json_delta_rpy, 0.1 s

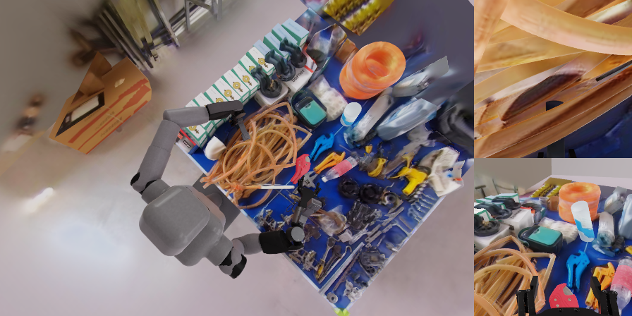R 466 -318 297, 93 27 -26, 28 -96 -1, 70. L 523 201 14, 2 3 -100, -90 44 0, 34. Camera 231 -52 1217, 10 9 -99, 65 -76 0

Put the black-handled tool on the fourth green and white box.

{"left": {"position": {"x": 0.1, "y": 0.0, "z": 0.6}, "grip": 0.41}}
